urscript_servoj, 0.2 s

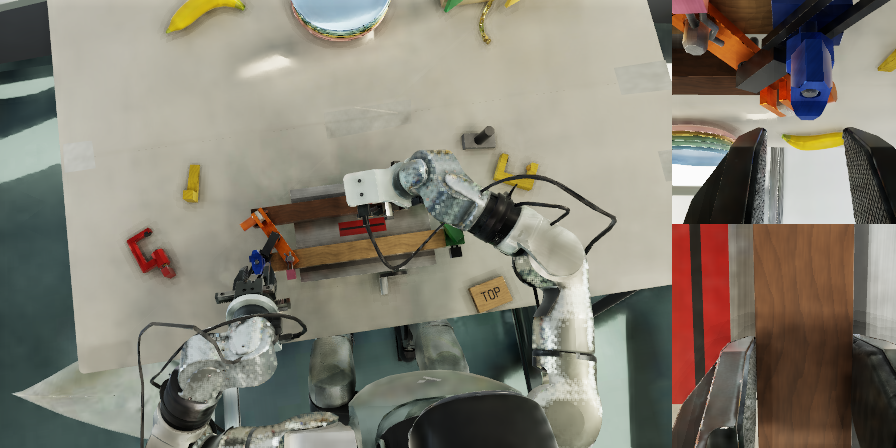R joints -91 -28 73 25 34 44 57, 327 23 83, 0 42 -91, 100 4 2, 30. L joints -4 69 29 -40 30 -58 -83, 225 216 155, 66 3 -75, -5 100 0, 26. Camera 176 101 833, 16 -2 -99, -10 -99 0
servoj([-1.5881, -0.4851, 1.2710, 0.4286, 0.5916, 0.7676, 1.0025]) # right
rq_move(162) # right
servoj([-0.0686, 1.2113, 0.4992, -0.7045, 0.5193, -1.0055, -1.4567]) # left
rq_move(173) # left

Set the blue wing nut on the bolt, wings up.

rq_move(255) # right
servoj([-0.1898, 1.2753, 0.3584, -0.6173, 0.5258, -0.9842, -1.4260]) # left
rq_move(255) # left
